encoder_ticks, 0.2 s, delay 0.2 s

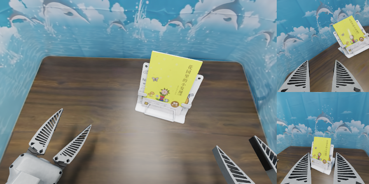R joints -138 -1 37 -162 33 -26 26, 355 -255 269, 91 28 -31, 26 -96 -12, 79. L joints 123 18 5 -146 21 18 -7, 418 136 166, 91 -25 -32, -37 -82 -42, 81. Camera 334 -60 563, 43 2 -90, 4 -100 -1
474,2037,2467,205,2422,1747,2344,79,3450,2252,2110,390,2291,2249,1967,81

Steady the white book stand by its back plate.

510,2001,2545,250,2498,1735,2415,64,3337,2348,2180,438,2425,2281,1921,68
